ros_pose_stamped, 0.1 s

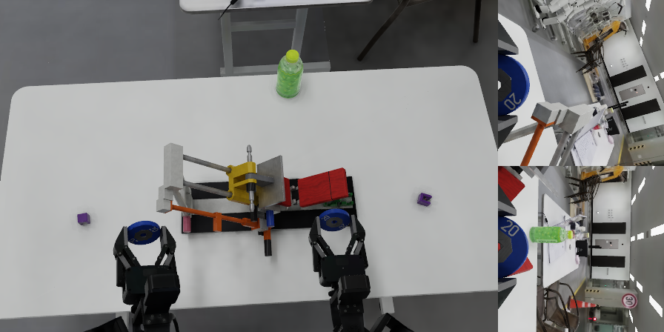R 397 -158 170, 100 -1 -5, -1 -100 2, 62. L 379 200 240, 97 12 -19, 5 -94 -35, 62. Camera 154 25 1107, 37 -2 -93, -6 -100 0
right_pose: {position: {x: 0.3974, y: -0.1577, z: 0.1704}, orientation: {x: 0.726, y: 0.003, z: 0.688, w: 0.012}}
right_gripper: {position: 0.0618}
left_pose: {position: {x: 0.3786, y: 0.1999, z: 0.2403}, orientation: {x: -0.765, y: 0.092, z: -0.619, w: 0.154}}
left_gripper: {position: 0.0618}

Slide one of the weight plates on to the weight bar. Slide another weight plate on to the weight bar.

right_pose: {position: {x: 0.3830, y: -0.0898, z: 0.1839}, orientation: {x: 0.669, y: 0.000, z: 0.743, w: 0.009}}
right_gripper: {position: 0.0204}
left_pose: {position: {x: 0.3635, y: 0.1717, z: 0.2514}, orientation: {x: -0.714, y: 0.154, z: -0.665, w: 0.156}}
left_gripper: {position: 0.0209}
